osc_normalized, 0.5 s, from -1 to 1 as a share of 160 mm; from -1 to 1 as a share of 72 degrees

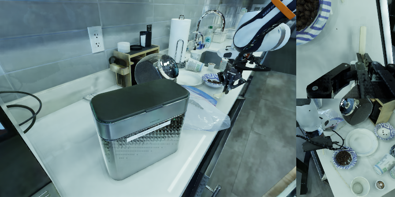R 456 -72 48, 1 1 -100, -99 -12 -1, 9. Camera 86 570 405, 74 -39 -55, -46 -89 2

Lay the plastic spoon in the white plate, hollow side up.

[0.828, 0.080, 0.063, -0.005, -0.006, -0.311, 1.00]
